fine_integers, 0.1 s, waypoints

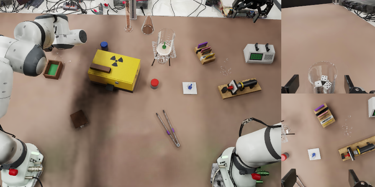R 537 -486 452, -8 9 -99, -14 -99 -8, 88. L 694 552 51, 27 81 -52, 95 -32 0, 78. Camera -198 -30 1184, 44 -1 -90, 2 -100 2
53686,-48600,45220,-30447,2082,1352,8815,69434,55201,5099,-18894,-13551,-10662,7762

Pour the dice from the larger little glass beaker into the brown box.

53686,-48596,45222,-30446,2082,1352,8816,69601,55783,4004,-19097,-13683,-10479,7748
